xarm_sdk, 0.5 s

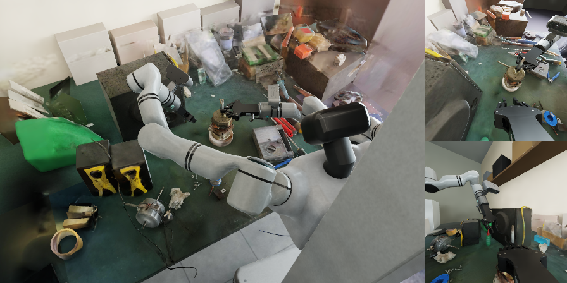R 469 123 158, 41 91 -9, 91 -41 0, 6. L 463 255 163, 21 -45 -87, -90 -43 0, 27. Camera -313 430 1015, 59 -20 -78, -32 -95 0
right.set_servo_cartesian([468.8, 123.4, 158.3, 178.1, -84.8, 67.8])
right.set_gripper_position(85)
left.set_servo_cartesian([463.5, 255.2, 163.4, 179.9, -30.1, -64.7])
left.set_gripper_position(355)

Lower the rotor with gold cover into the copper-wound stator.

right.set_servo_cartesian([466.2, 126.2, 146.2, 179.6, -85.0, 66.6])
right.set_gripper_position(0)
left.set_servo_cartesian([463.3, 255.4, 163.2, 179.9, -30.1, -64.7])
left.set_gripper_position(370)
